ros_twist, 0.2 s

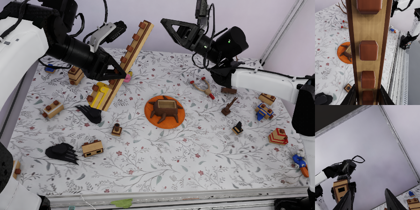R 433 73 374, 18 91 38, 88 3 -47, 53. L 304 204 301, 13 -81 -57, -86 -38 34, 31. Camera -122 206 699, 62 -18 -77, -10 -98 15

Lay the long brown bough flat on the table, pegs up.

right_twist: {linear: {x: 0.051, y: -0.086, z: 0.018}, angular: {x: -0.18, y: 0.07, z: -0.30}}
right_gripper: {position: 0.053}
left_twist: {linear: {x: 0.018, y: -0.064, z: -0.078}, angular: {x: 0.29, y: 0.09, z: -0.13}}
left_gripper: {position: 0.018}
